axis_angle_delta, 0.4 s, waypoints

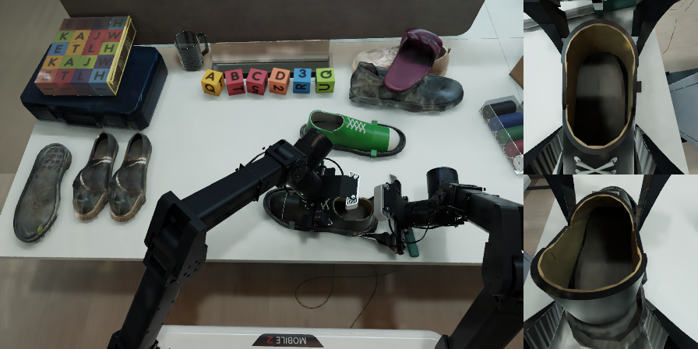R 322 -184 16, 9 84 -54, 99 -11 -1, 79. L 336 -98 49, -10 -51 -86, -99 17 2, 70. Camera -1 -4 853, 46 8 -88, 4 -100 -6

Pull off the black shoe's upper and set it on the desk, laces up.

right position: 0.0 0.0 0.0; rotation: 0.97 0.23 0.07 0.2; gripper: 3.9
left position: -0.7 0.1 1.4; rotation: -0.16 -0.99 0.01 13.0; gripper: 2.8
